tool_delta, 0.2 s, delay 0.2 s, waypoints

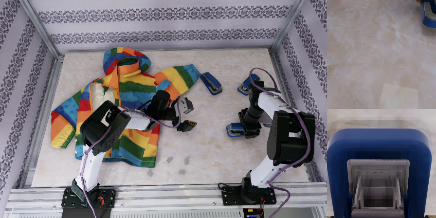R 338 920 422, 0 100 -6, 10 -6 -99, 56. L 110 897 479, 91 38 16, 18 -1 -98, 84. Camera 953, -1 87 49, 100 1 0

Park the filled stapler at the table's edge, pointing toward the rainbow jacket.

R548538486506500498484 L497500500500499499501
